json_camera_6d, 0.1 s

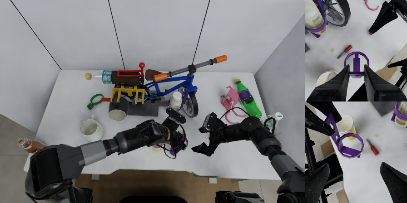R 188 153 706, -63 31 71, 44 -62 65, 95. L 94 136 686, 46 21 86, 71 50 -50, 26. Camera 850, -1 -49 -87
{"right": {"position": [0.188, 0.153, 0.706], "rotation": [-0.646, -0.721, -0.249, 0.437, -0.617, 0.654], "gripper": 0.095}, "left": {"position": [0.094, 0.136, 0.686], "rotation": [0.535, -0.841, -0.082, 0.707, 0.499, -0.502], "gripper": 0.026}}

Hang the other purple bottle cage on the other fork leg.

{"right": {"position": [0.174, 0.153, 0.710], "rotation": [-0.655, -0.690, -0.309, 0.335, -0.631, 0.700], "gripper": 0.096}, "left": {"position": [0.095, 0.134, 0.685], "rotation": [0.531, -0.843, -0.086, 0.706, 0.497, -0.504], "gripper": 0.012}}
